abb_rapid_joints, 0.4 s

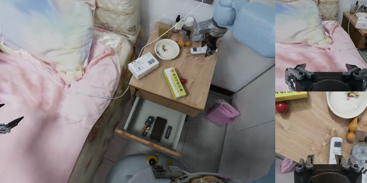R joints -120 -70 67 63 43 -12 -61, 647 -234 74, 14 -9 -99, 97 20 12, 55. L joints 122 -38 -109 -93 -40 24 74, 299 572 138, 70 -40 -59, -48 -88 2, 104. Camera 122 79 807, 38 1 -93, 3 -100 0
T_ROB_R: MoveAbsJ [-120.4,-69.6,66.7,63.1,42.8,-11.7,-61.1], vmax, fine, tool0;
T_ROB_R: g_MoveTo 55.0;
T_ROB_L: MoveAbsJ [121.6,-38.2,-108.9,-92.9,-40.2,24.4,73.8], vmax, fine, tool0;
T_ROB_L: g_MoveTo 103.6;

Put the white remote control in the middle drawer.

T_ROB_R: MoveAbsJ [-122.8,-72.0,65.6,56.2,44.4,-10.3,-62.0], vmax, fine, tool0;
T_ROB_R: g_MoveTo 56.3;
